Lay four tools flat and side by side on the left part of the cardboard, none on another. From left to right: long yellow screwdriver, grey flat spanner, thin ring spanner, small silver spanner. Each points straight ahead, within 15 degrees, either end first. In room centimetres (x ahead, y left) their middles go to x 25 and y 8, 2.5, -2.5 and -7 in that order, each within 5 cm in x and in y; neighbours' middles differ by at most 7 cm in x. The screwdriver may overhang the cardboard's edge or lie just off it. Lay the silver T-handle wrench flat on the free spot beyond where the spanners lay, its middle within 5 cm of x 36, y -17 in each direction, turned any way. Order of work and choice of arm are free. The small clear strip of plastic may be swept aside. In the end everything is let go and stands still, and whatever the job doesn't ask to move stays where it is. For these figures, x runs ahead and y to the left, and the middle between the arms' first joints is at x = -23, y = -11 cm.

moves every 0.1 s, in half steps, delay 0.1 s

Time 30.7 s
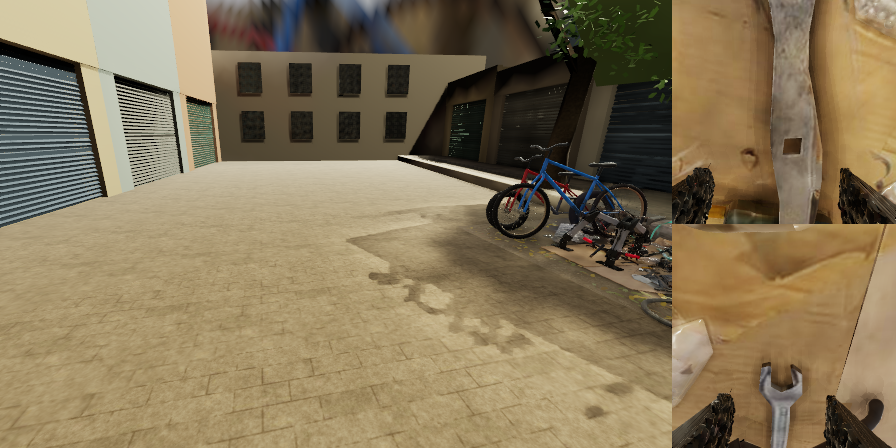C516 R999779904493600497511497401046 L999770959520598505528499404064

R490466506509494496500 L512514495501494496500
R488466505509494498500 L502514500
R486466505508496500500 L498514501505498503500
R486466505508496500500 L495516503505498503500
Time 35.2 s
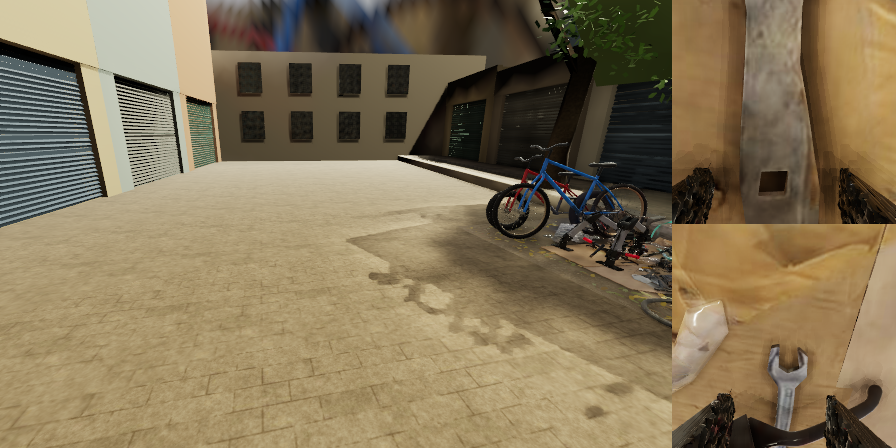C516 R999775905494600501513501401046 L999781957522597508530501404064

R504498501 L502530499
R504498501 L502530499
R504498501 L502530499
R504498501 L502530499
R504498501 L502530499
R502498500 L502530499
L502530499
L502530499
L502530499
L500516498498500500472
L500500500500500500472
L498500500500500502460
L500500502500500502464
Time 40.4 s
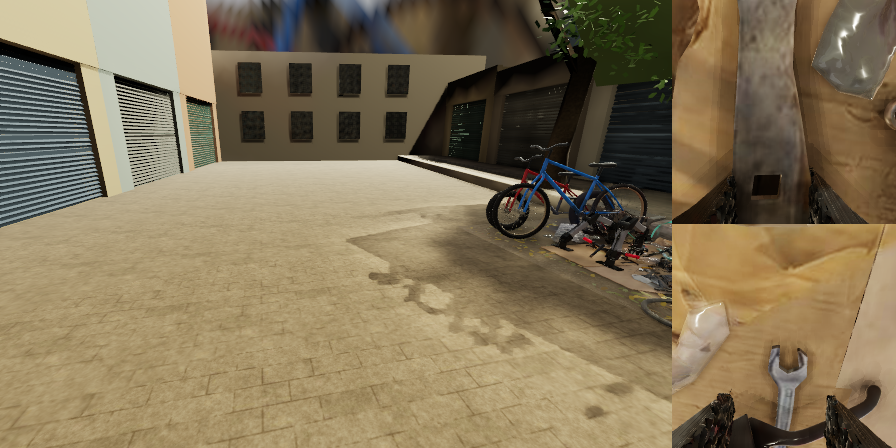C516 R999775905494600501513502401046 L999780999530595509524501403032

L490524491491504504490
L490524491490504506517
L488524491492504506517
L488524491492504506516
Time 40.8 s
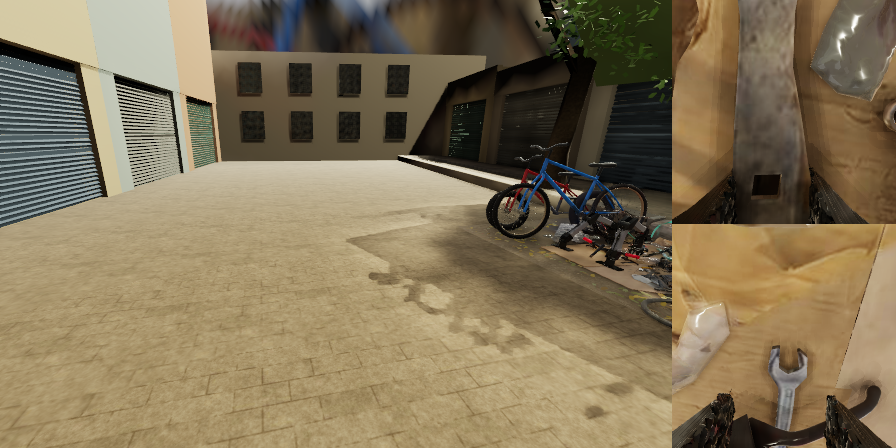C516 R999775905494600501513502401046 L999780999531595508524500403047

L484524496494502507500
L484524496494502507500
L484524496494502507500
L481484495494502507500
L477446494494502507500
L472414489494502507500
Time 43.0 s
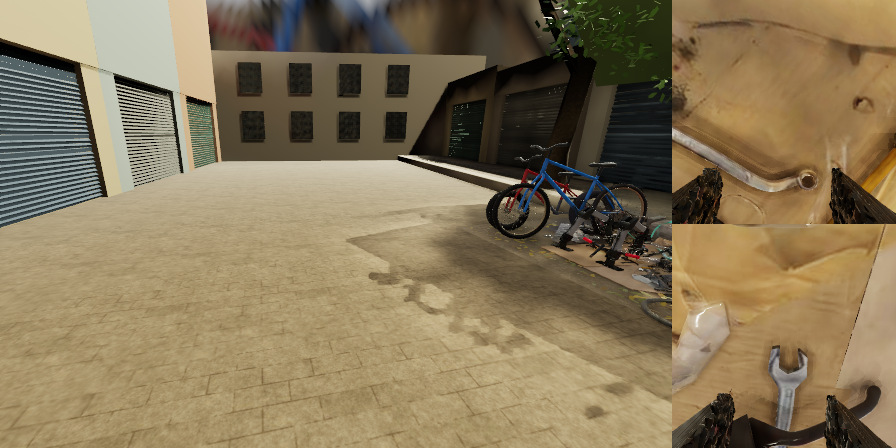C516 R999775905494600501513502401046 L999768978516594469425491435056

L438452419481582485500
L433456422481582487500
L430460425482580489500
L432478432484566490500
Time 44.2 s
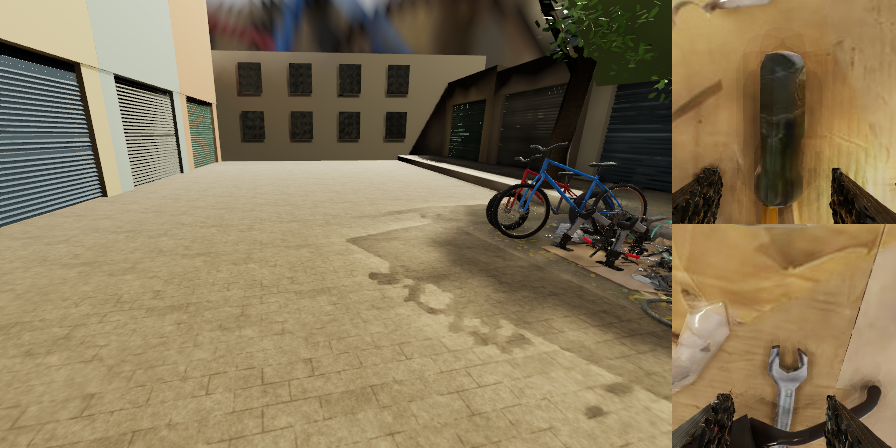C516 R999775905494600501513502401046 L999775958496591459400493493056

L497460481485504492500
L497460481485504492500
L496460483485504492500
L496460483485504494500
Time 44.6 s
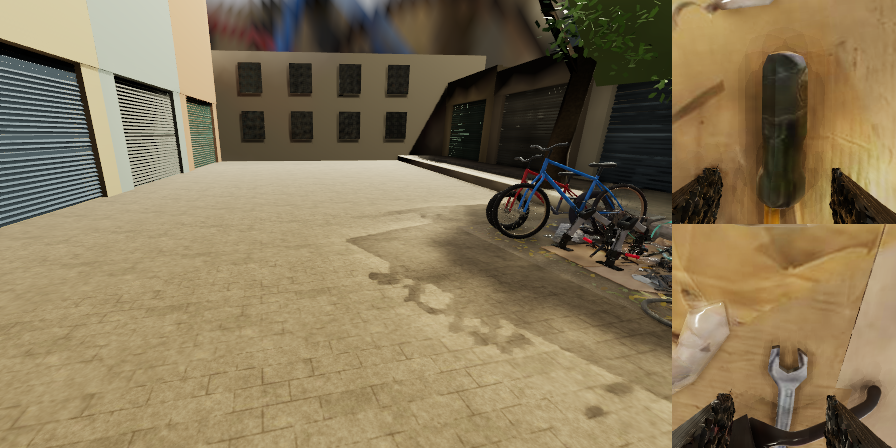C516 R999775905494600501513502401046 L999775957496591458400493493056

L496460483487504495500
L496458483487504495500
L496458483487504493500
L496458483487504493500
L496460483487504493500
L496460483487504495500
L496460483487504495500
L496458483487504493500
L496458483487504493500
L496460483487504493500
L496460483487504495500
L496460483487504493500
L496458483487504493500
L496460483487504493500
L496460483487504495500
L496460483487504493500
R497512495 L490468473487504493500
R494524490499500504500 L484478465487504493500
R496532491 L483486467487504495500
R501534496 L492486473487502493500
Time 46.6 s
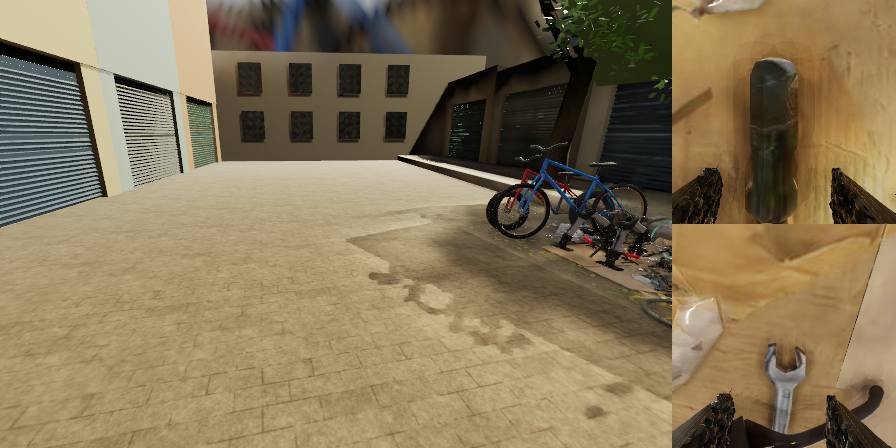C516 R999777904493600501513501401046 L999777956495591458400493495056

R504534501 L503486480485500492500
R504536501 L504488483487498493500
R506532501 L502492482487500495500
R504534501 L502498484487500495500
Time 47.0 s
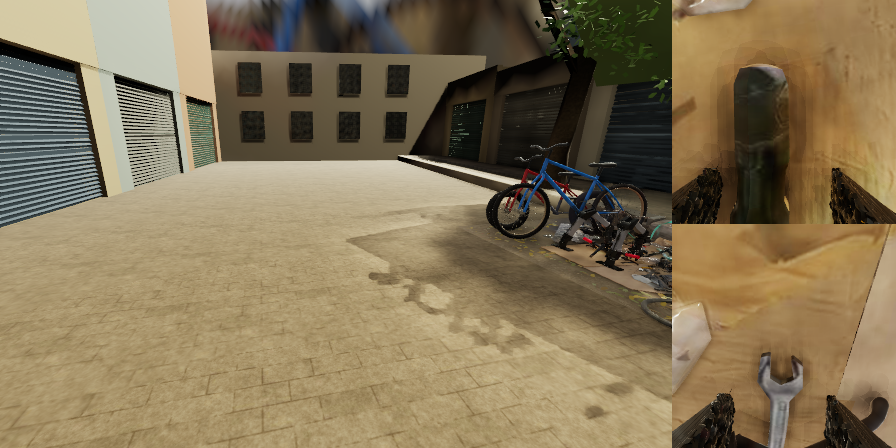C516 R999780904494600501513502401046 L999780955497591458400494496056

R502536500 L500502484488500497500
R500536500 L499506485488500499500
R500536500 L497512487490500500500
R500536500 L493520488491500502500
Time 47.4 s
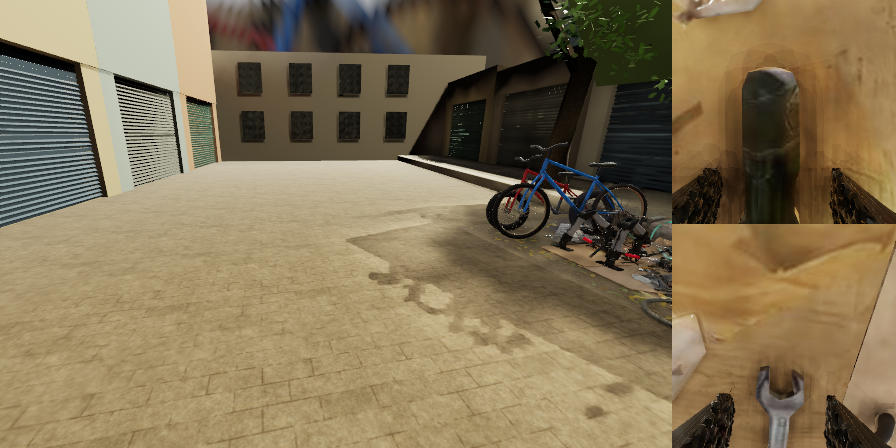C516 R999782904495600501513502401046 L999781954500590457400498496056

R498532500 L488528491493500504500
R498526500 L483536494494500507500
R498522500 L481536495496500509500
R498520500 L480536499498500510500
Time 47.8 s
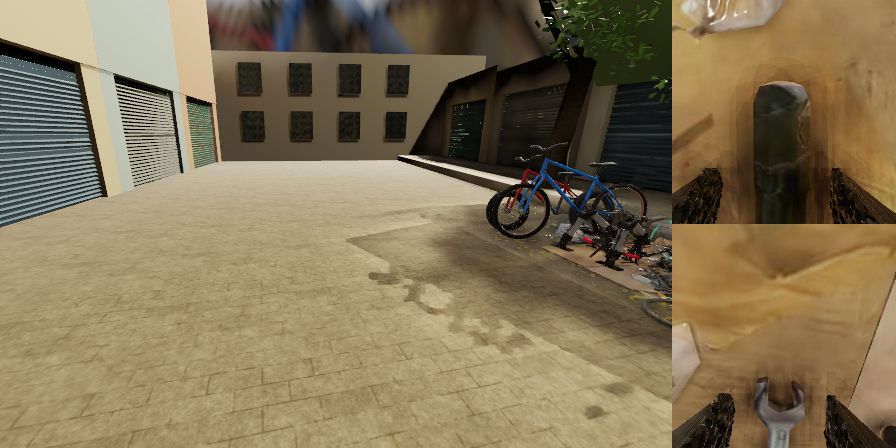C516 R999784904495600501513502401046 L999781953502588453400500496056

R498520500499498506500 L479536503501500511500
R496520499499498506500 L478536505501500511500
R496520499499498506500 L478536507503500511500
R496520499499500506500 L478536507503500511500
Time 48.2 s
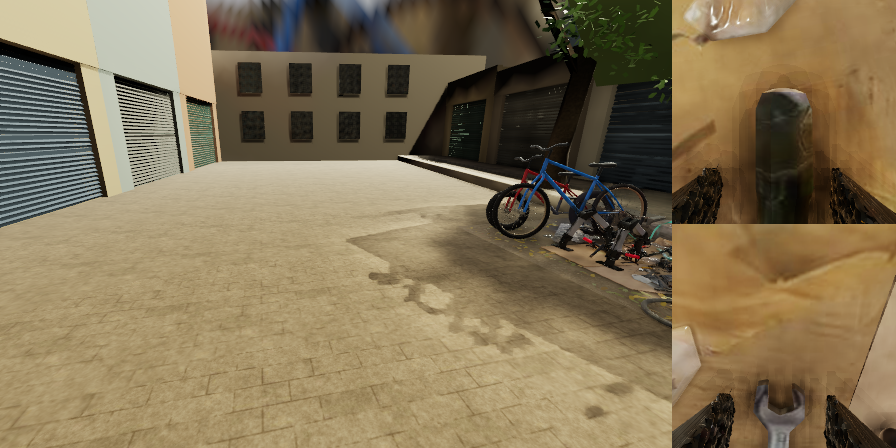C516 R999784904496600501513502401046 L999781952502588452400500496056

R496520499499500506500 L478536507503500511500
R496518499499500506500 L478536507503500511500
R496518499498500508500 L478536507503500511500
R496518501498500508500 L478536507503500511500
R496518501499500506500 L478536507503500511500
R496518499499500506500 L478536507503500511500
R496518499499500506500 L478536507503500511500
R496518499499500506500 L478536507503500511500
R496518499498500508500 L478536507503500511500
R496518501498500508500 L478536507503500511500
R496516499499500506500 L478536507503500511500
R498510500 L478536507503500511500
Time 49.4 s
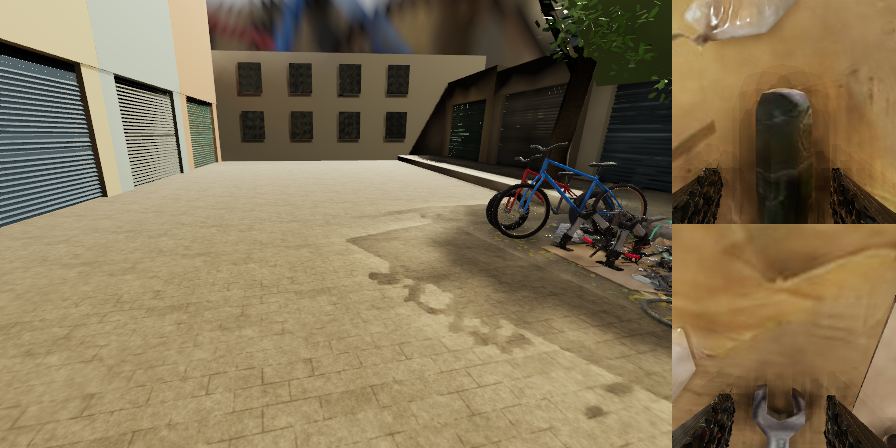C516 R999785904495600501513501401046 L999781952502588452400500496056

R498510501 L478536507503500511500
R498510501 L478536507503500511500
R498510500 L478536507503500511500
R498510500 L478536507503500511500
R498510501 L478536507503500511500
R498510501 L478536507503500511500
R498510500 L478536507503500511500
R498518500 L478536507503500511500
R498528501 L478536507503500511500
R498526501 L478536507503500511500
R498522501 L478536507503500511500
R496522501 L478536507503500511500
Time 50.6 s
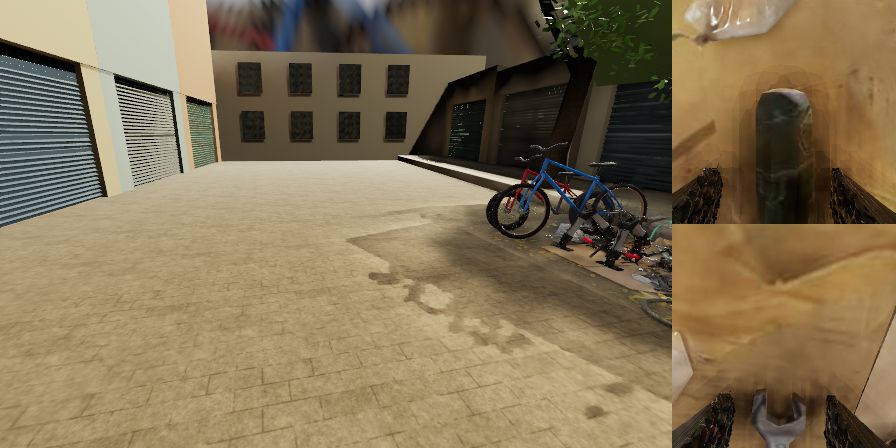C516 R999786904495600501513502401046 L999781952502588452400500496056

R496522501 L478536507503500511500
R496522501 L478536507503500511500
R496522499 L478536507503500511500
R496522501 L478536507503500511500
R496522501 L478536507503500511500
R498516500500500502484 L489518503501500504472
R500508500500500500484 L500500500500500500472
R500508498498500500461 L502500500500500500460
R499508496498500501470 L500500502502500500472
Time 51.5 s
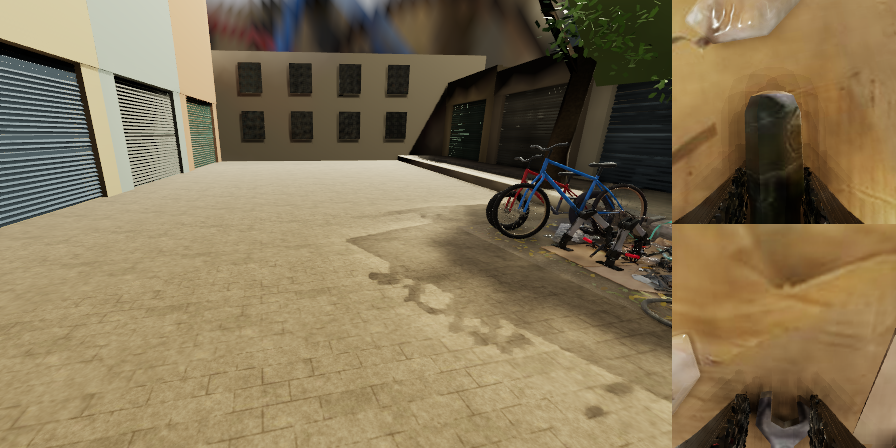C516 R999786905495600502513503401028 L999781952502587451400500496028

R499508496498500501476 L500500502502500500476
R500508494496500501476 L501500502502500500476
R499508496496500501476 L501500502500500500476
R523490499498498493490 L501458502
R544470505499498487490 L503416505
R569456513502494476490 L511384515500496500490
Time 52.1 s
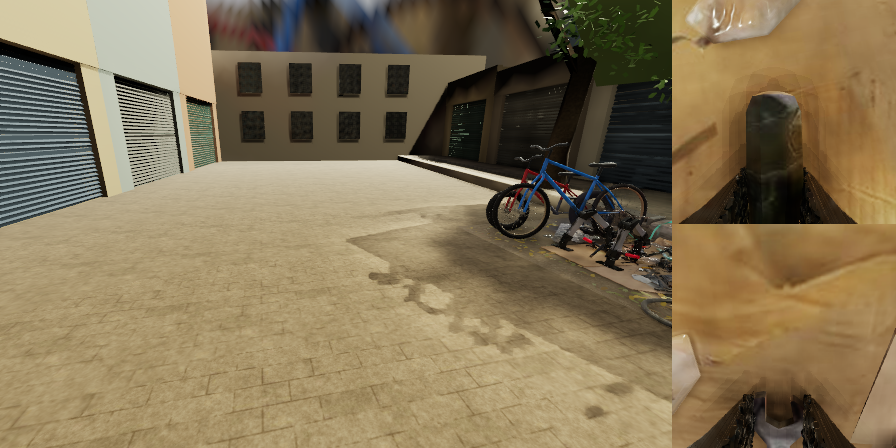C516 R999786905496600503513503401025 L999780952502588452400499495026

R592444521504492466490 L521358522499492498490
R597444526504486466490 L536378546495470495490
R600446531504484466490 L545406575495448497490
R602432546505484472490 L556440596494432499490
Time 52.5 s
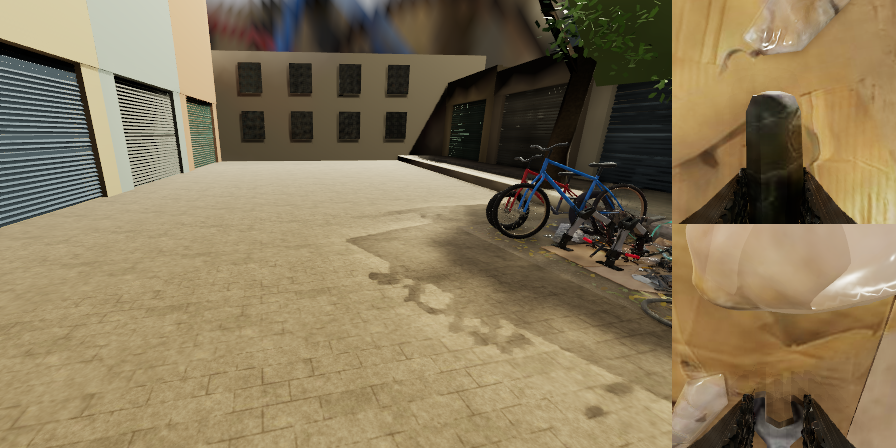C516 R999780907506600505517504402025 L999769956505588453401500489026

R601422558505486479490 L568454599494426499490
R594430593508492483490 L579456596493424494490
R568454624510496494490 L588456594494422490490
R538496645509502506490 L598458594495422486490
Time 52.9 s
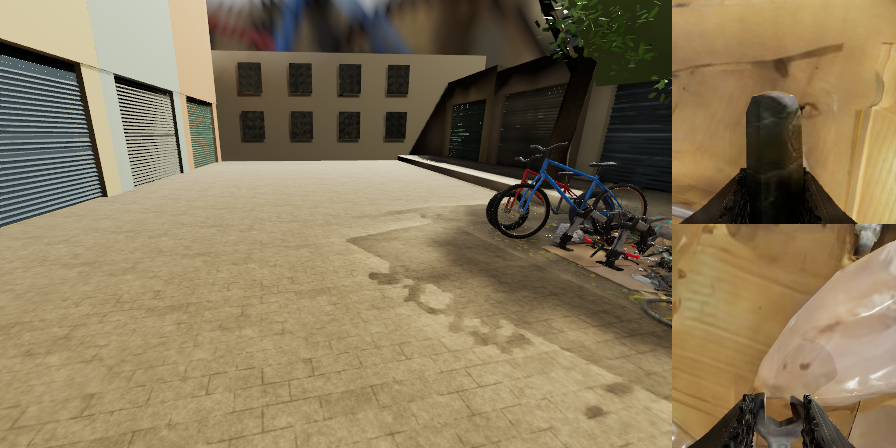C516 R999768917521597510524505403025 L999768973517589458411495454026

R528518653512508511490 L607460599496420484490
R528520655514512510490 L609466601495420486490
R533512657517516508490 L608472605495420486490
R537508658517516506490 L607470607495418486490
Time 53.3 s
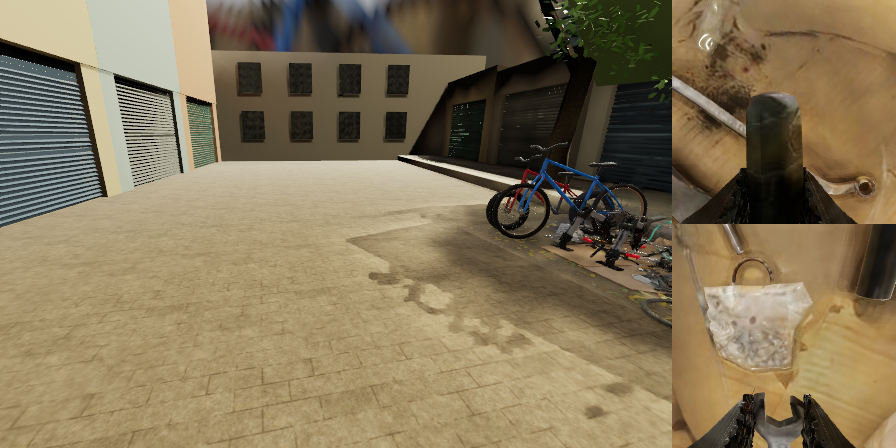C516 R999770941519597516525511404025 L999768989532589469435496424026

R535510659517516506490 L607466607498418485490
R523528633512514509490 L607464609498418485490
R514546611509514513490 L606464613498418485490
R500562566502512515490 L603466616498416485490
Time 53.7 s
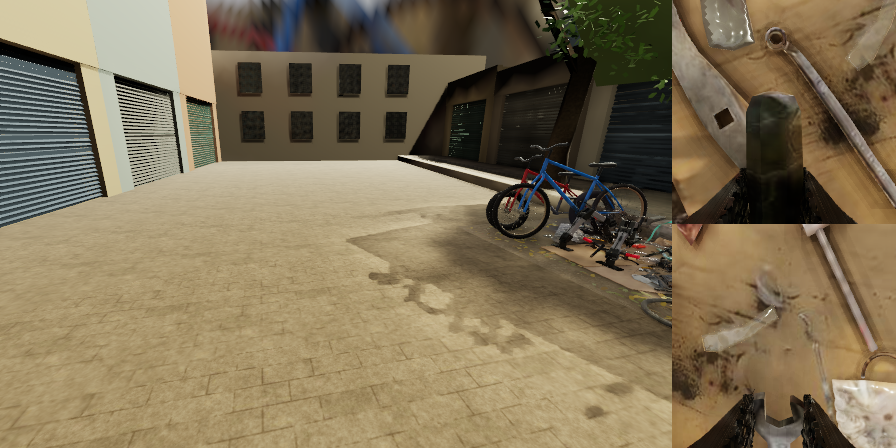C516 R999771966521595524522519404025 L999769999541590484469497405026

R495566538500508516490 L596466619499416487490
R487560517499506514490 L585474614499416489490
R489566512499504512490 L574484609498416493490
R487576509497504512490 L551512587499436498490
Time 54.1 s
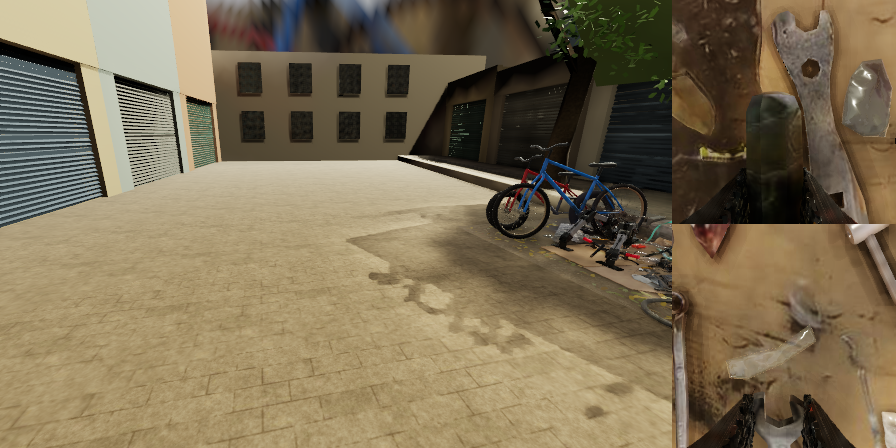C516 R999775972519595524519521404025 L999769999548588501507498400026

R490584508497504512490 L531534567498456501490
R488576507497502512490 L509546546499474504490
R486570505495502511490 L508544533500484502490
R486564505495502511490 L512524526501490496490
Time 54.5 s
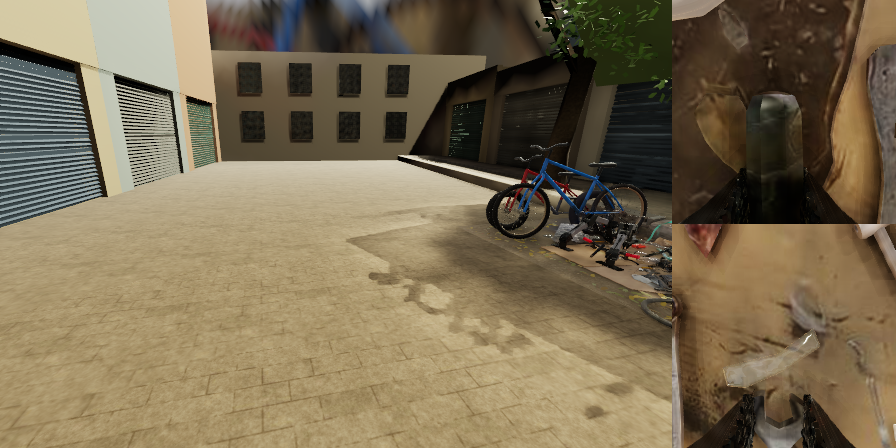C516 R999778973518595525518522404025 L999780999542590510527497404026

R489560503496502509490 L517508523502494490490
R489560503496502509490 L518512521502494490490
R489560503496502509490 L514522520502494492490
R487556503494502509490 L508522518501494494490
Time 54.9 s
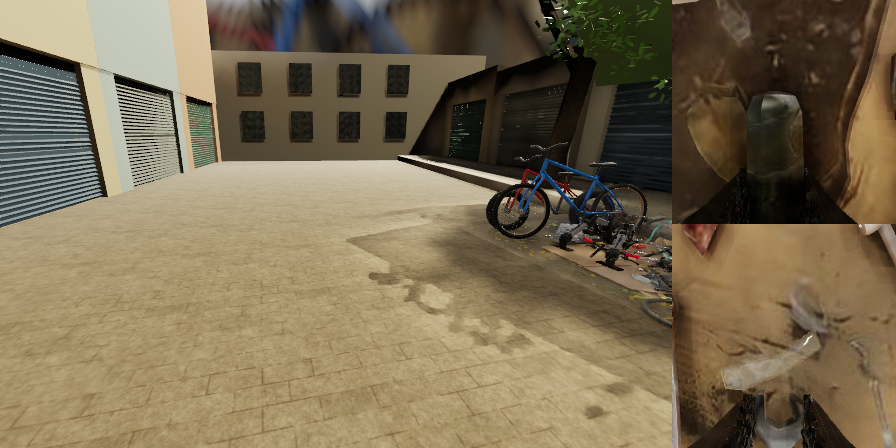C516 R999779973518595525518522404025 L999782999544589511529497404026

R487554503494502509490 L504522517
R487554501494502509490 L498522516
R487554501494502509490 L494522515
R487554501494502509490 L492522515
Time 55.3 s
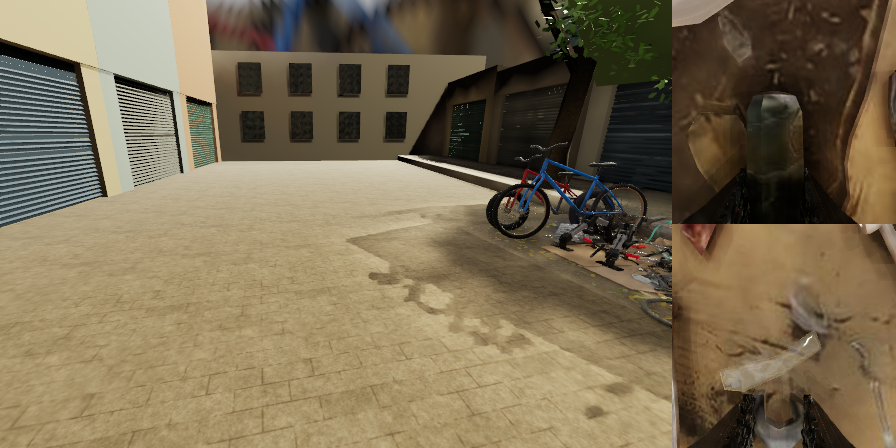C516 R999779973518595525518522404025 L999782999546588511529497404026

R487552501494502509490 L492522515
R487552501494502509490 L492522515
R489550501494500509490 L492524515
R489546503494500507490 L492522515
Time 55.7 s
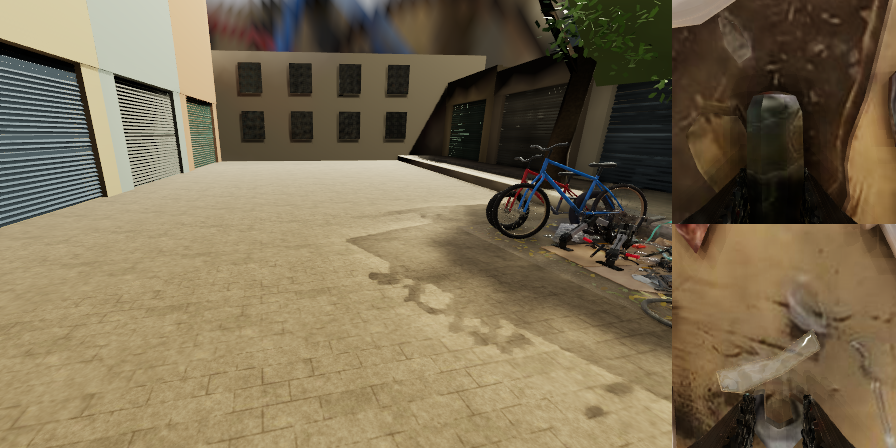C516 R999780973518595525517522404025 L999782999546588511529497404026

R489544503494500507490 L492522515
R491542504494500507490 L492522515
R491542504494500507490 L492522515
R491540502494500507490 L492522515
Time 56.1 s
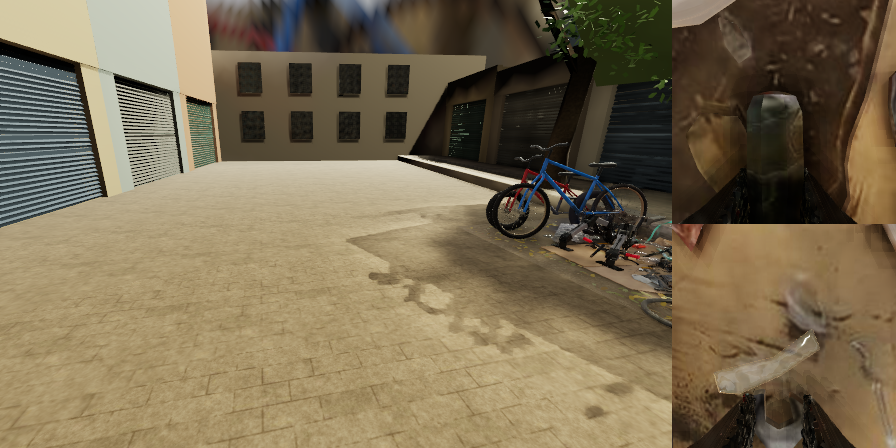C516 R999781973517595525516522404025 L999782999546588511529497404026

R491538504497500505490 L492522515
R491534504497500505490 L491522512
R491534504497498505490 L487522509499498506490
R491532504495498505490 L488522507499498506490
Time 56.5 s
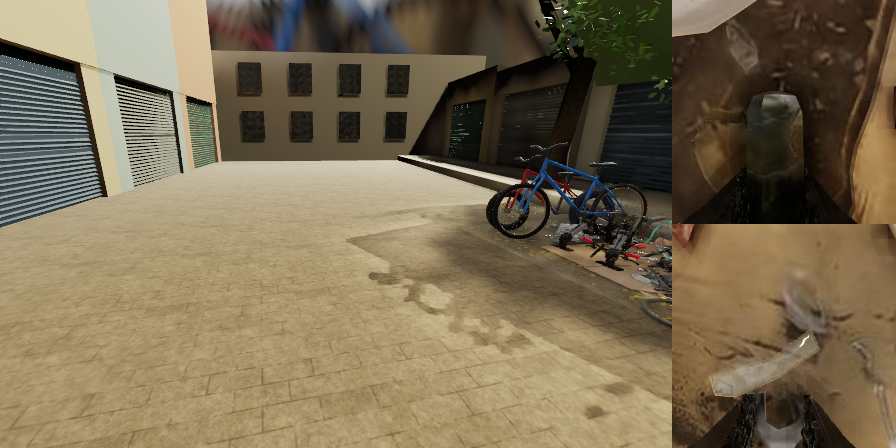C516 R999782973517595525516522404025 L999782999547587512530497405026

R491532504495498505490 L486522505498498508490
R491532504495498505490 L486522505498498508490
R491532502495498505490 L486522505498498508490
R491532504497498505490 L486522505498498508490
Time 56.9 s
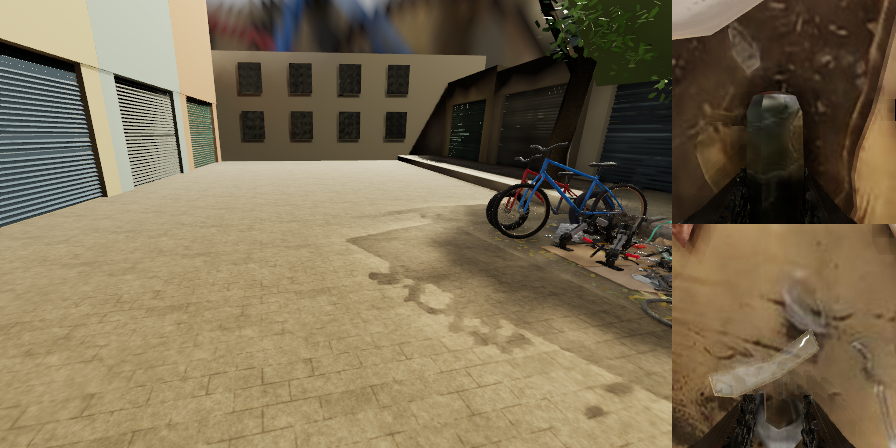C516 R999782973517595525516522404025 L999782999548587512530497405026

R493530502497498505490 L486522505500498508490
R493526502 L486522505500498508490
R493526502 L486522505498498508490
R493526502497500503515 L486522505498498508516
R493524502497500503515 L486522505500498508516
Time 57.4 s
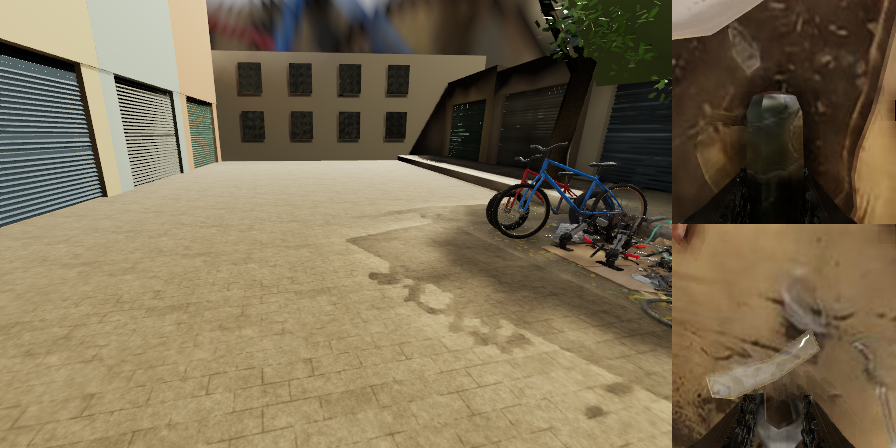C516 R999783973516596524516522404025 L999782999548587512530497405026

R493524502497500503514 L486522505500498508514
R497516505 L483522504500500508500
R497516505 L483522504500500508500
R497516503 L483522504500500508500
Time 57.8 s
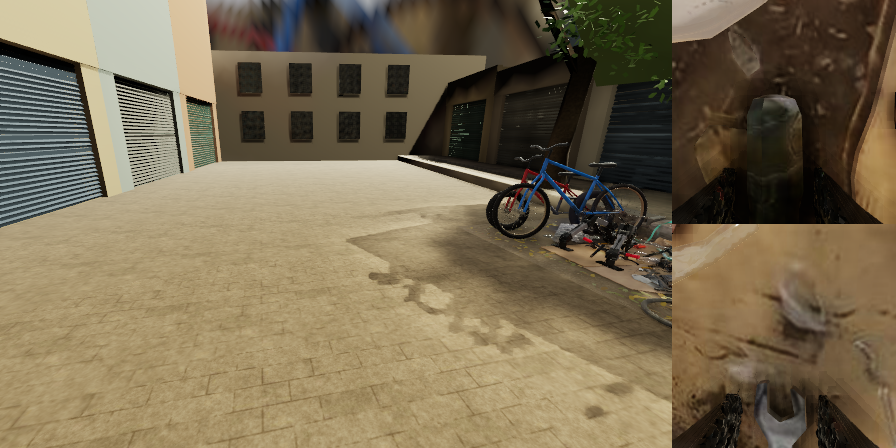C516 R999784972515596524516522404039 L999782999548587512530496405040

R491474502 L477476502498500510500
R485430502 L471430499498500510500
R476388482493498488500 L455378491498502510500
R467356459490498473500 L445328482499504504500
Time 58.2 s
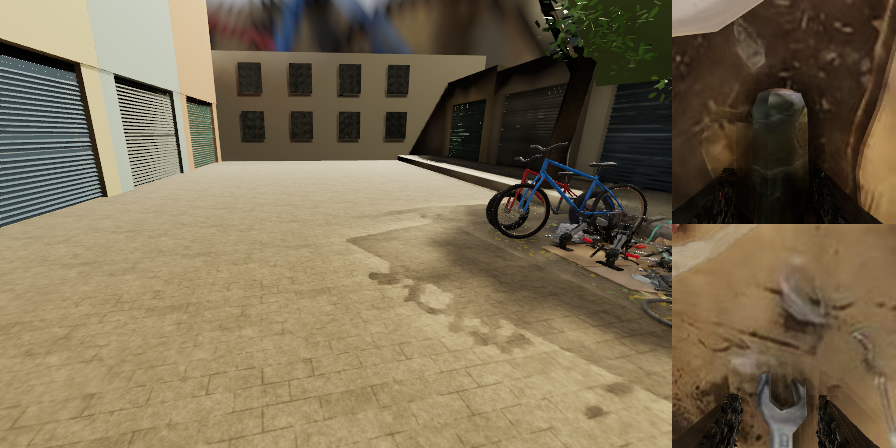C516 R999781972515596524516521404039 L999782999545589512531497405040

R454354427483498459500 L436294468502508492500
R469338416484498438500 L429268456504514483500
R497348435490496432500 L437290456503514480500
R519374455495496437500 L448336458502514482500
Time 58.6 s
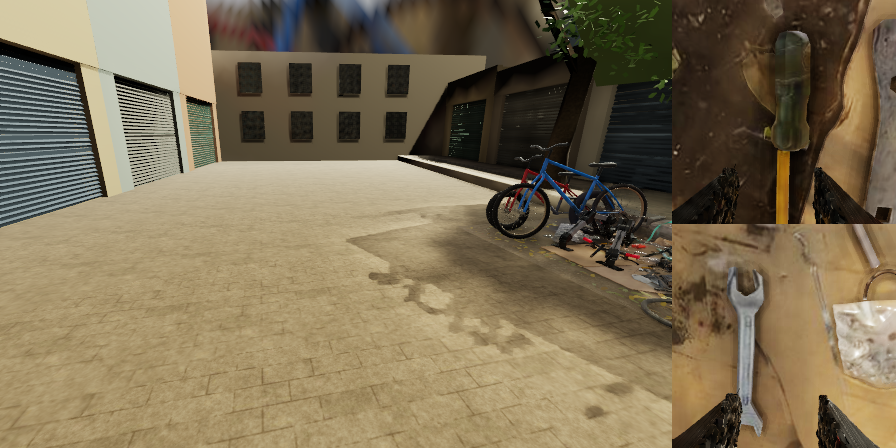C516 R999768960522597514519509402039 L999764999541591511531498405040

R533414481497498452500 L472398464501514488500
R531442491498500467500 L479442468501512496500
R527452500500500473500 L490448473501512494500
R522452501501500478500 L496442476502510492500
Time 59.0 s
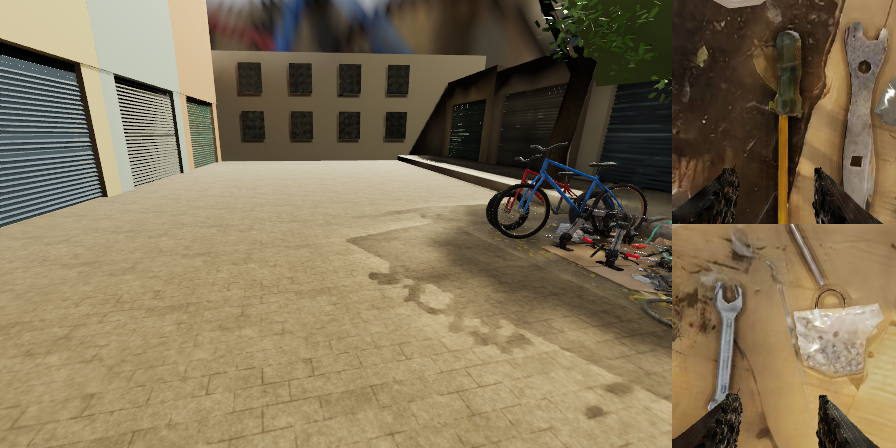C516 R999761956536593511522504402039 L999755999543590511529498404040

R518450502503500480500 L498442477500510490500
R518448502503500480500 L499440477500510490500
R518448502503500480500 L499440477500510490500
R518448502505500481500 L501440478501510488500
R516450502505500481500 L501440478501510488500
R516450502504500483500 L501440478501510488500
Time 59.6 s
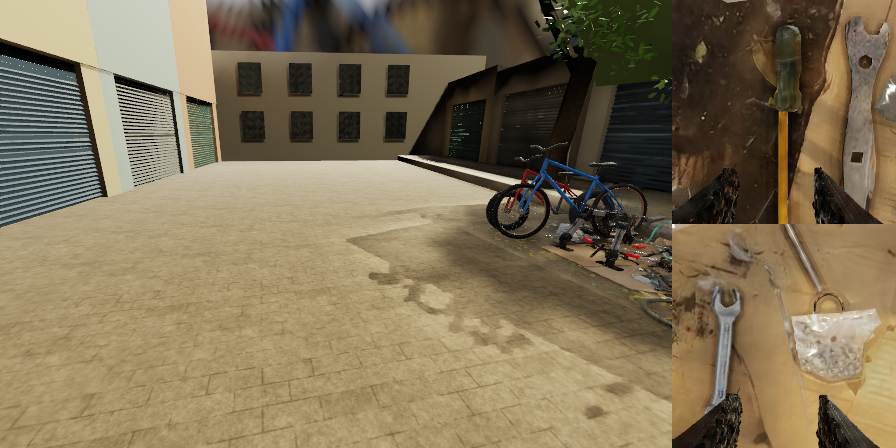C516 R999761956537592511522503403039 L999755999542590511529498404040

R516448502504500483500 L501438478501510488500
R516446502504500483500 L503436478501510488500
R516446502504500483500 L503436478501510488500
R516446502504500483500 L503436478501510488500
R516446504504500483500 L503436478501510488500
R516446502504500483500 L503436478501510488500
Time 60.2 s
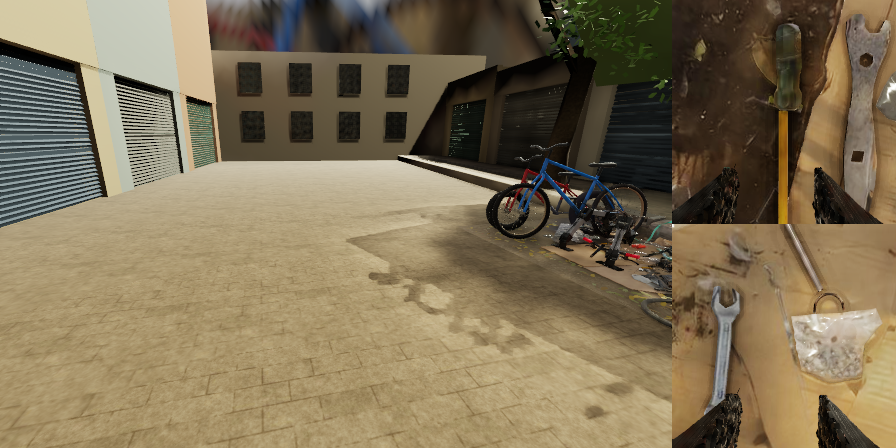C516 R999761956537592511522503403039 L999755999542590511529498404040

R516448504504502483500 L503438480501508488500
R516448504504502483500 L506440485501506486500
R514448503504502483500 L506450493501504488500
R513448505506500483500 L507466496500502492500
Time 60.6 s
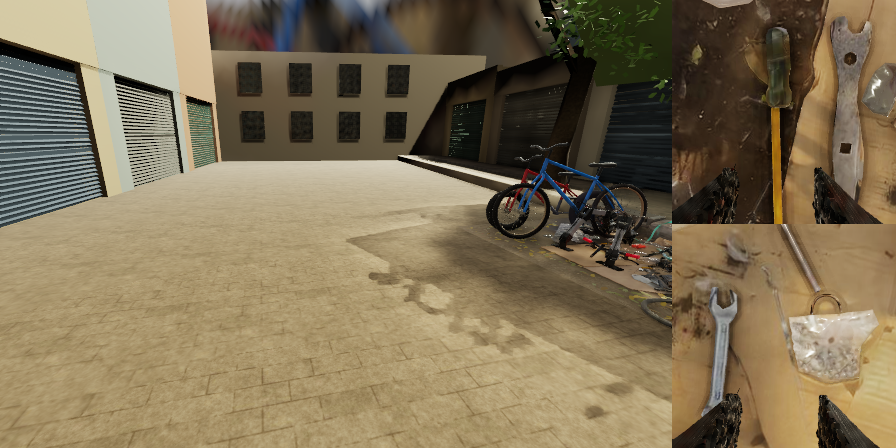C516 R999761955538592510522502403039 L999751999544589511526499403040

R513448505506500483500 L507478498500502494500
R513450505506500485500 L507478498500502494500
R514452503506500485500 L507478498498502493500
R514454503506500485500 L507478498498502493500
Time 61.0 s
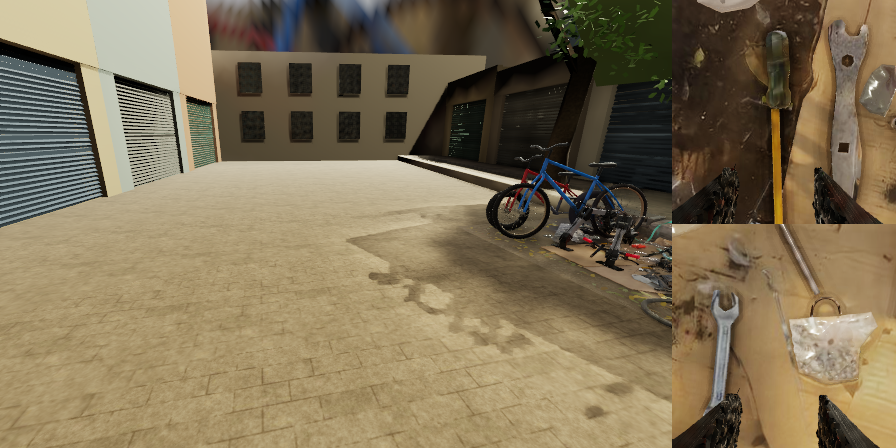C516 R999761955539592511522502403039 L999750999544589511525499403040

R514454503506500485500 L507478498498500493500
R512454503506502485500 L509478498500500494500
R512454503505502487500 L506478500500500494500
R512456503505502487500 L508478500500500494500
R512456503505502487500 L508480500500500494500
